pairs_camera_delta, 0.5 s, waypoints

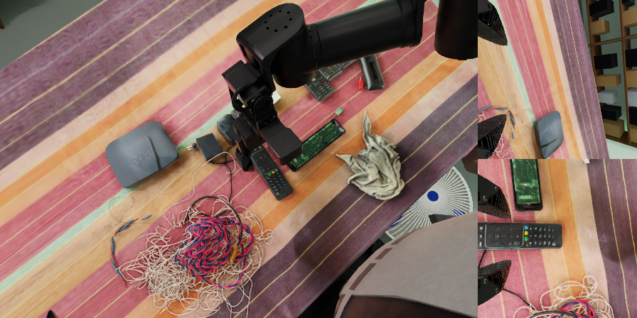R 61 6 746, 18 51 84, -84 52 -13, 60. L -347 255 504, -27 -58 77, 94 -32 9, 92. Camera 771, 0 -25 -97

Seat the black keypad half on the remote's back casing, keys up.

R: position x=+5 y=+0 z=+15 rotation rx=+0.1 ry=+0.2 rz=+0.0 grip=+1
